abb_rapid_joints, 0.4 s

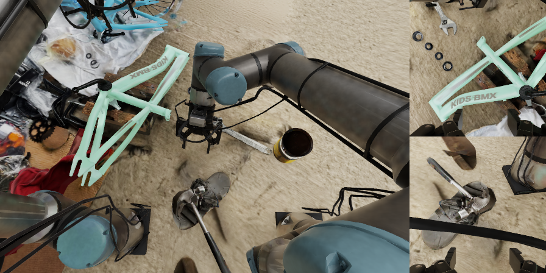R joints 112 -78 109 -89 -70 26, 268 48 125, -59 13 -80, 18 98 3, 75. L joints 70 -85 79 -84 -90 -53, 542 241 381, 0 0 -100, -54 84 0, 64. Camera 86 7 762, 33 2 -94, 2 -100 -1
T_ROB_R: MoveAbsJ [112.0,-77.8,108.9,-89.5,-70.2,26.2], vmax, fine, tool0;
T_ROB_R: g_MoveTo 75.5;
T_ROB_L: MoveAbsJ [69.8,-84.8,78.5,-83.8,-89.9,-52.9], vmax, fine, tool0;
T_ROB_L: g_MoveTo 64.1;

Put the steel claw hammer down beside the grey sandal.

T_ROB_R: MoveAbsJ [135.3,-93.7,130.0,-113.2,-82.1,30.5], vmax, fine, tool0;
T_ROB_R: g_MoveTo 75.1;
T_ROB_L: g_MoveTo 64.0;
